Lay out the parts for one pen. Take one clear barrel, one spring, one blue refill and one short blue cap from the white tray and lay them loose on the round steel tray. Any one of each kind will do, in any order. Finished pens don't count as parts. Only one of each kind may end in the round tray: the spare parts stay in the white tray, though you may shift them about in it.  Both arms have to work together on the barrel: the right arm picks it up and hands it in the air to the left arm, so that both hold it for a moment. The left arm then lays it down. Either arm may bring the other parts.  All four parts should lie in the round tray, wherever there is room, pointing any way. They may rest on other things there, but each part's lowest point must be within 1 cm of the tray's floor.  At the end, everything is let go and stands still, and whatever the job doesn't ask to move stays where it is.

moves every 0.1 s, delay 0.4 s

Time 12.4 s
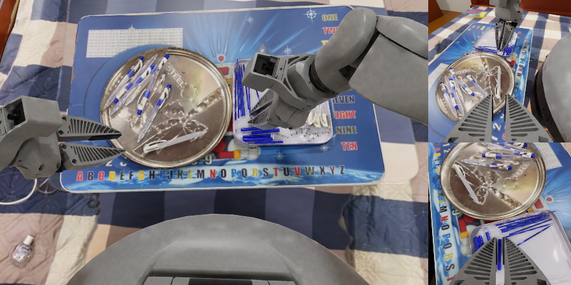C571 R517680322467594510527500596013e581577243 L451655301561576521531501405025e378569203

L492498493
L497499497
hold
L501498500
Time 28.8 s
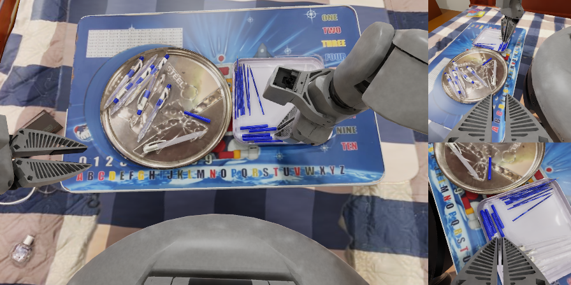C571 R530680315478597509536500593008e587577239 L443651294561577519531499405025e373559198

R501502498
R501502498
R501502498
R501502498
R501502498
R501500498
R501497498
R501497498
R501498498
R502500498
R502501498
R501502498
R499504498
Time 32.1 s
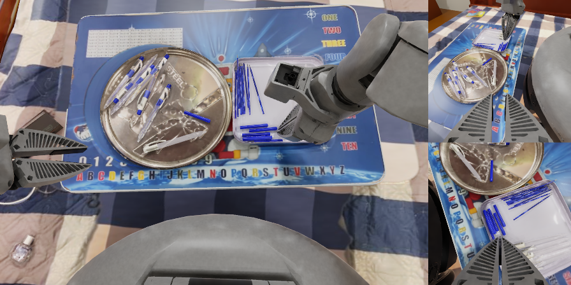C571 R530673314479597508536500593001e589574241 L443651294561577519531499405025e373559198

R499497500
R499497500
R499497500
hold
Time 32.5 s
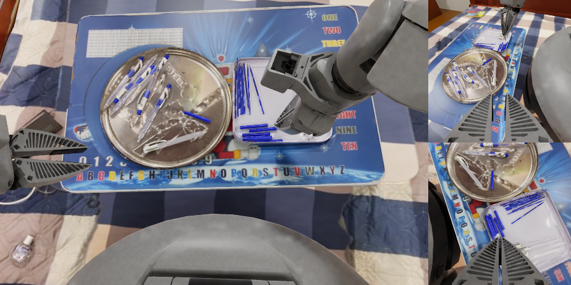C571 R529669315479597508536500593001e589572242 L443651294561577519531499405025e373559198

hold
hold
hold
R489498505503499499500
R477495509506498498499
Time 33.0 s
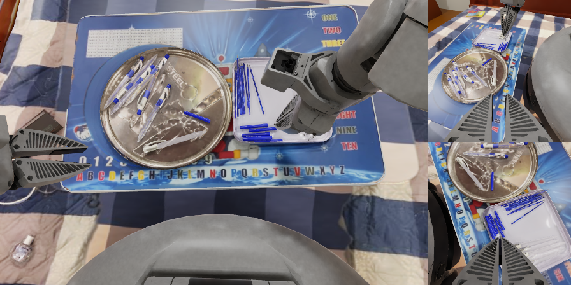C571 R528668315479597508536500593001e588572243 L443651294561577519531499405025e373559198

R460494515509495498500
R451496517511494497500
R446501517512493497500
R445506516512494497500
R448510515511494497500
R450513513510494497499
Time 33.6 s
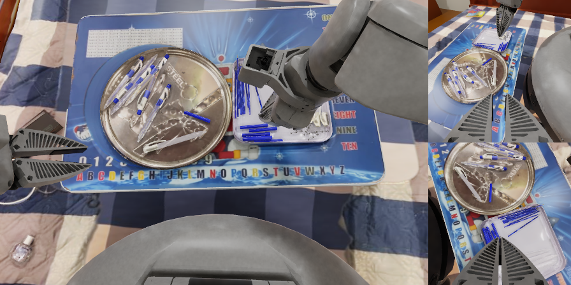C571 R516665321481596518532488594001e581574245 L443651294561577519531499405025e373559198

R458515511509495497500
R464517508507496498500
R479521503503497499500
R490524500
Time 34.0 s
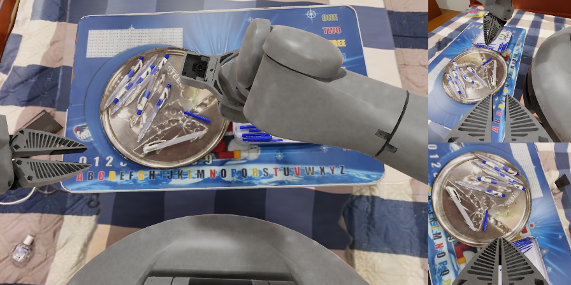C571 R497668329484593532524472593001e567578247 L443651294561577519531499405025e373559198

R498520500
R498515499
R499509499
R499505499
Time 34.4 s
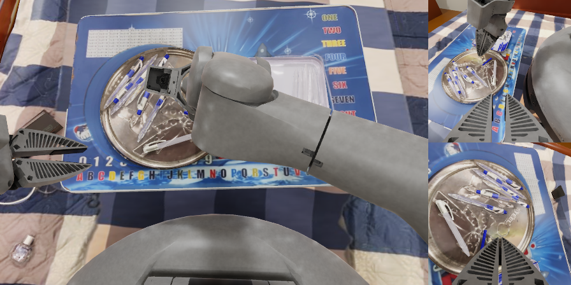C571 R488675332485592537520466592001e557581246 L443651294561577519531499405025e373559198

R500503499
R500502500
R500502500
R500502500
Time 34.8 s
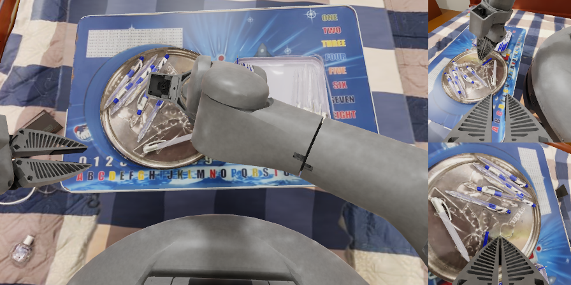C571 R488678332485592537520466592001e556582245 L443651294561577519531499405025e373559198

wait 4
R500500500500500500515
R500500500500500500515
R500500500500500500512
hold
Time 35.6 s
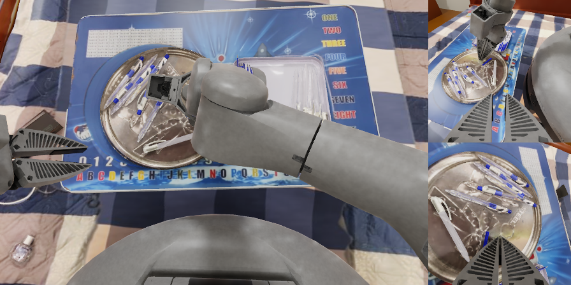C571 R488678332485592537519466592001e555582245 L443651294561577519531499405025e373559198

hold
hold
hold
R502486499
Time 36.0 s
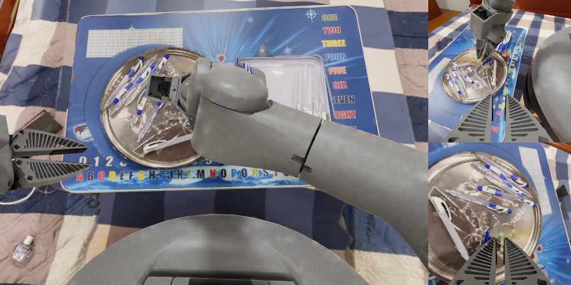C571 R488678332485592537519466592015e556582245 L443651294561577519531499405025e373559198

R504472499
R513470500501508506519
R519473502503516513519
R529491494502521516511
R531503488501522517500
R534511485500523517500
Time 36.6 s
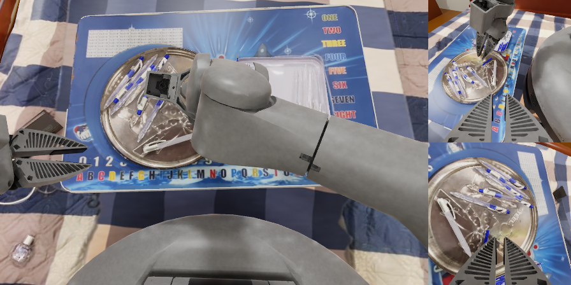C571 R488669333482590539524465591023e560583243 L443651294561577519531499405025e373559198

R534514484500522518500
R532515484498523516500
R529514485496524514500
R523513486494525512500
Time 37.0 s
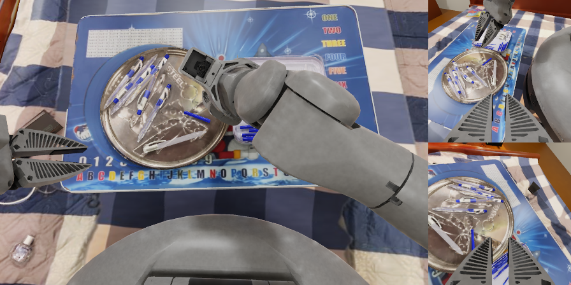C571 R500663334475582552558470575033e567594229 L443651294561577519531499405025e373559198

R521512488492525511500e468511477
R514510490493521510500e471506486
R515507495495518508500
R509506494496513506500
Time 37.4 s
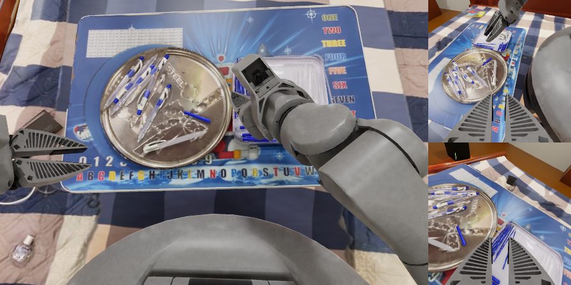C571 R515666332480578559585484550033e564604212 L443651294561577519531499405025e373559198

R505505495496508504500
R501503497497504503500
hold
Re504500500
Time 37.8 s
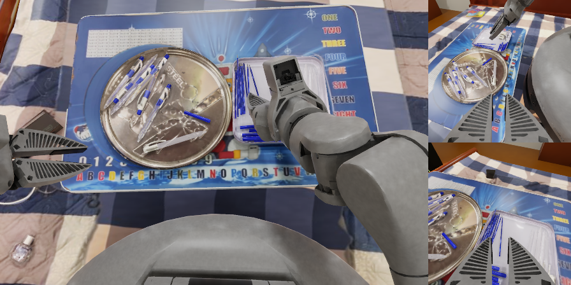C571 R521668330487580559597497526033e553606207 L443651294561577519531499405025e373559198

Re505500500
R503499501
hold
hold
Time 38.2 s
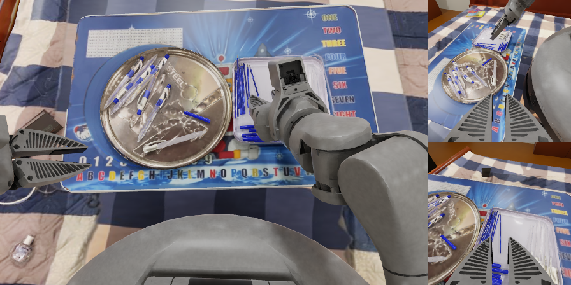C571 R521669329486581557597501523033e550606207 L443651294561577519531499405025e373559198

R498507508501500500475
R496514515501500500475
R497518517500500500490
R498516517500500500505
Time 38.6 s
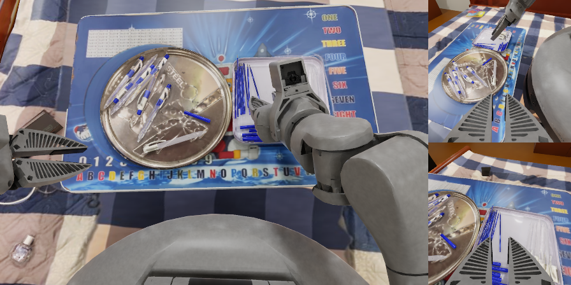C571 R522669329487581557597500523033e551606207 L443651294561577519531499405025e373559198

R499513512
R500511508
R500508504e508498505
R500506501e508499504
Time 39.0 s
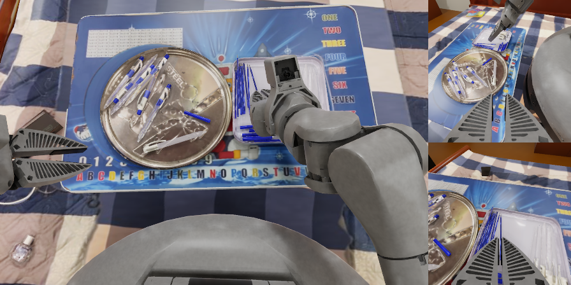C571 R520676335486581558597500523004e552605210 L443651294561577519531499405025e373559198

R504503502
R502502500
R500502499
R500502498
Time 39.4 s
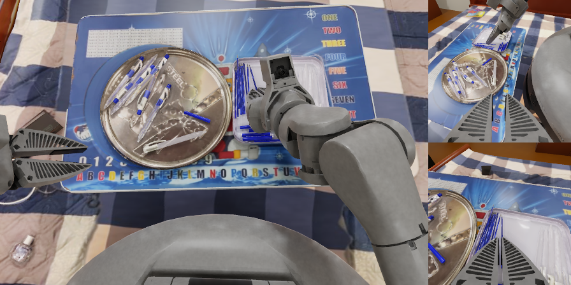C571 R519679337486580558597500523004e553604212 L443651294561577519531499405025e373559198

R500502498
R500502498
R500501498
hold
R500502499499500499496
R500502499
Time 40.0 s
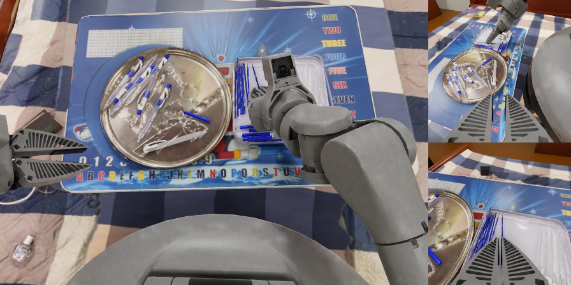C571 R520679338486580558597500523004e553604212 L443651294561577519531499405025e373559198

R499501499
R499501498
R498494498
R497486499
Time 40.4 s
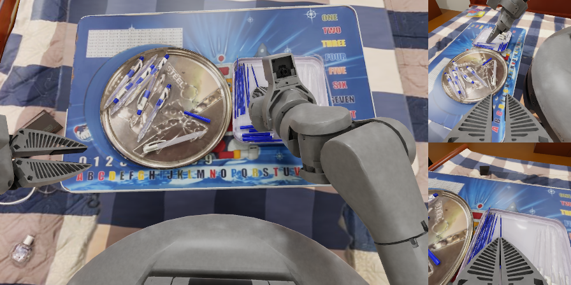C571 R520679338487581558597500522000e553604213 L443651294561577519531499405025e373559198

R495475501
R492468504e498497507
R491472504e500497507
R497478506
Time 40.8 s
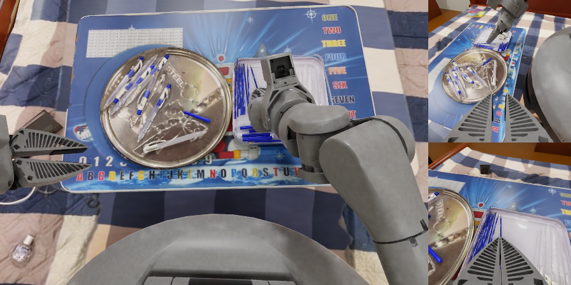C571 R520678336487581557597499523000e553604213 L443651294561577519531499405025e373559198

R499488504
R499493504
R500496503
R501496503
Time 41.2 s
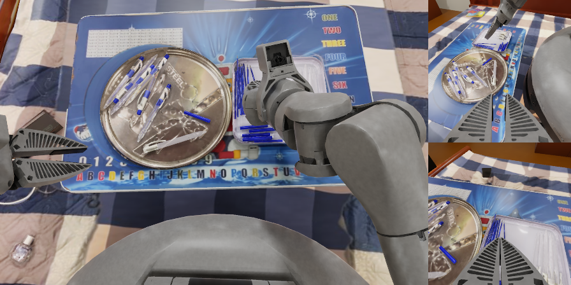C571 R517669336487581557597499523000e552603215 L443651294561577519531499405025e373559198

R501497503
R500498502
hold
hold
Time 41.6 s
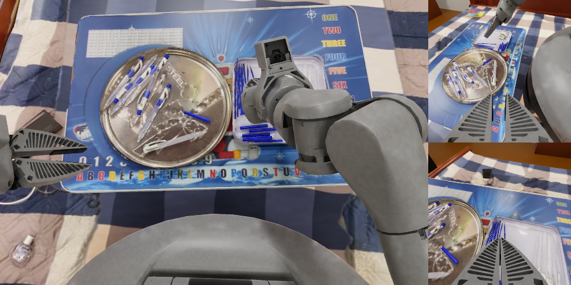C571 R517667337487581557597500523000e551603216 L443651294561577519531499405025e373559198

hold
hold
R505510499500500500514
R509520499500500500509
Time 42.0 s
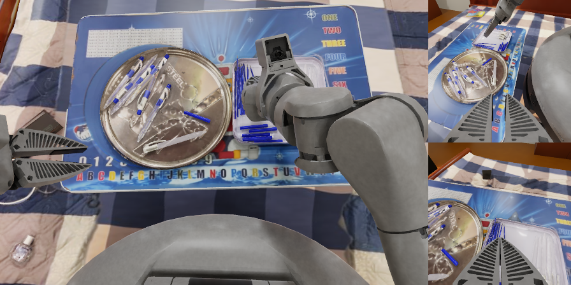C571 R517667338487581557597500523000e552603216 L443651294561577519531499405025e373559198

R510525498500500500507
R509523498
R505519498
R503517498e511501498
R501511498e509500500
R504504501
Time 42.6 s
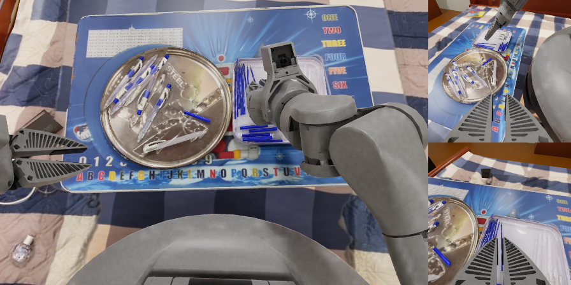C571 R520674338486580558597500522009e555603215 L443651294561577519531499405025e373559198

hold
hold
hold
hold
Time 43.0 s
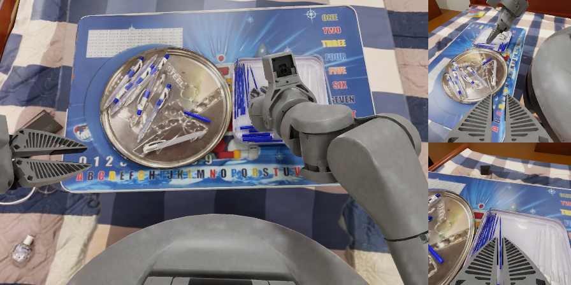C571 R520678337487581558597500522009e558604214 L443651294561577519531499405025e373559198

hold
R500502500
R500503500
R500503500
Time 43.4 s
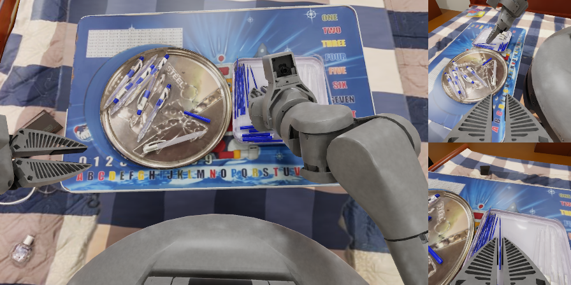C571 R520678337487581558597500523009e558604214 L443651294561577519531499405025e373559198

R500503500
hold
hold
hold
hold
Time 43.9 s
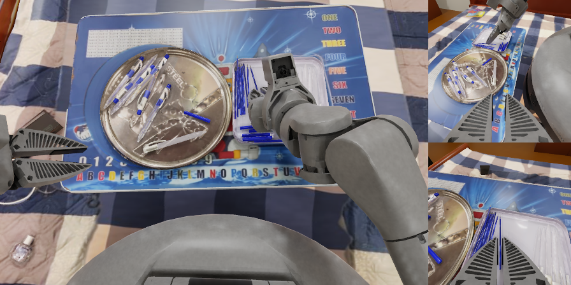C571 R520679337487581557597500522009e558604214 L443651294561577519531499405025e373559198

hold
hold
hold
R500501500500500500492
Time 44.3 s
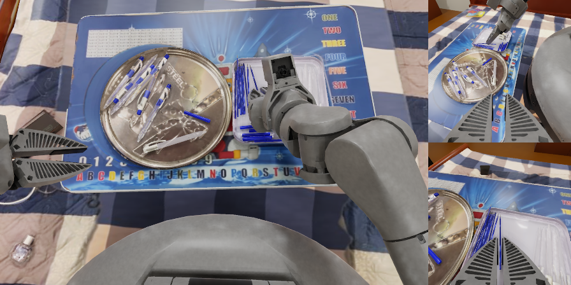C571 R520679337487581558597500523009e558604214 L443651294561577519531499405025e373559198

R500501500500500500492
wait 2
R499493499
R499485500
R495475501
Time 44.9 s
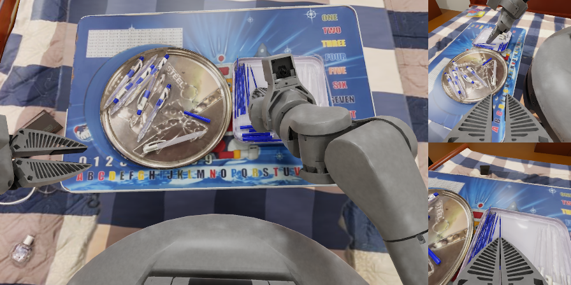C571 R520679337487581558597500523000e558604214 L443651294561577519531499405025e373559198

R490470501
R489473502
R491479502e502497508
R494488502e506497506
R501493504
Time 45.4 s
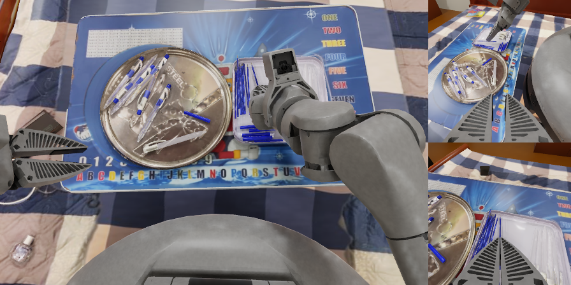C571 R520672337487581557597499522000e557603215 L443651294561577519531499405025e373559198

R500496503
R498497501
R498497501
R498497501
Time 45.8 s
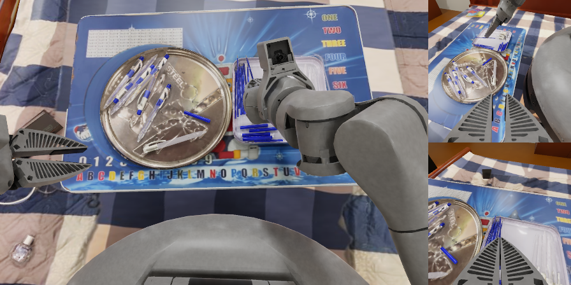C571 R518668337487581557597500523000e557602217 L443651294561577519531499405025e373559198

R498498501
R499498501
hold
hold
hold
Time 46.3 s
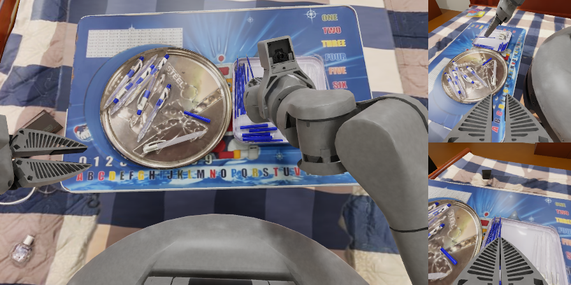C571 R517667337487581558597500523000e557602217 L443651294561577519531499405025e373559198

hold
R489497501500495500500
R478494502500490500500
R466497503500484499500
R459499506500480499500
R462504510501480499500e518479534
R468507513502481499500e515477533
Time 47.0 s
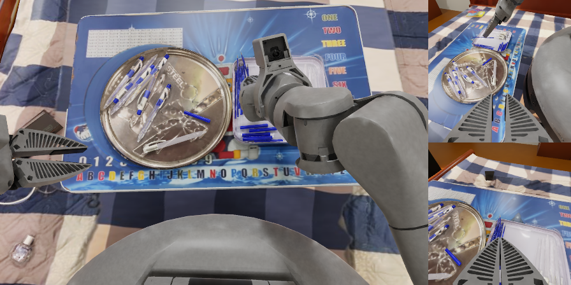C571 R512666338482580557596501529000e558601220 L443651294561577519531499405025e373559198

R480510514501487499500
R487511514501493499500
R492515507501497500500
R497518503
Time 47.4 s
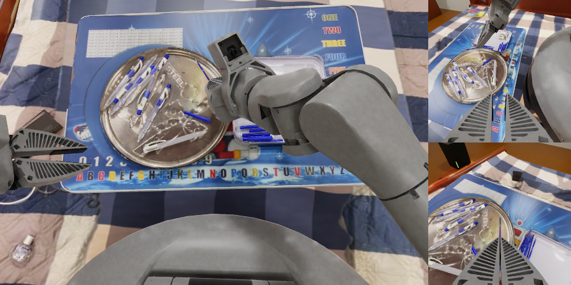C571 R493670337466581548582501557000e562596229 L443651294561577519531499405025e373559198

R501516501
R501514499
R501509498
R501505498
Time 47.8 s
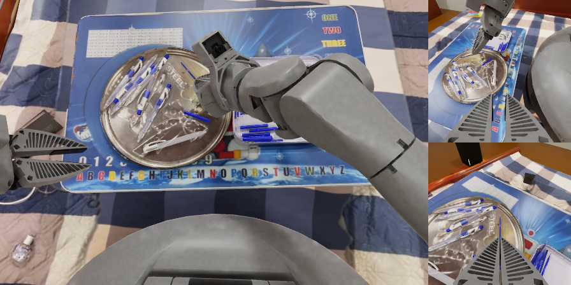C571 R489675341463580547579500562000e562592234 L443651294561577519531499405025e373559198

R501503498
R501503498
R501503498
R501503498
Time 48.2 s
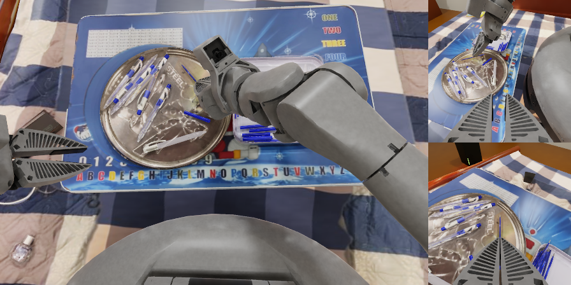C571 R489677341463580547579500562000e561593233 L443651294561577519531499405025e373559198

R501502499
R501502499
hold
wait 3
R500500500500500500516
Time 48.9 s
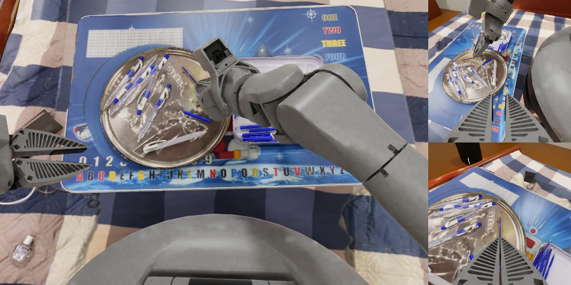C571 R489678341464581547579500562000e561593233 L443651294561577519531499405025e373559198

R500500500500500500516
R500500500500500500513
hold
hold
hold
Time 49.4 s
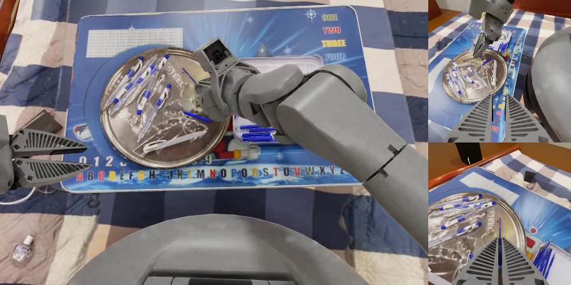C571 R489678341464581547579500562013e561593233 L443651294561577519531499405025e373559198

hold
R505490495
R510481489
R519470483502500502519
R525465477504500504519
R530467475507500505511
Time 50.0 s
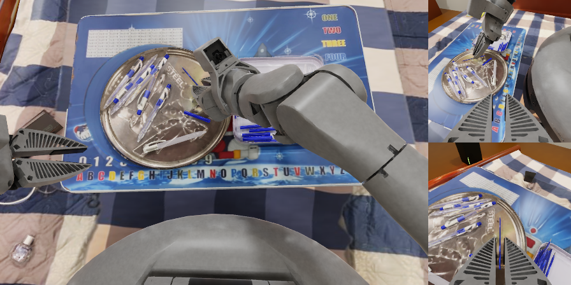C571 R490677340463581547579500562015e564593231 L443651294561577519531499405025e373559198

R531471474508500506500
R526477478507500505500
R522482481505500504500
R515486487503500504500
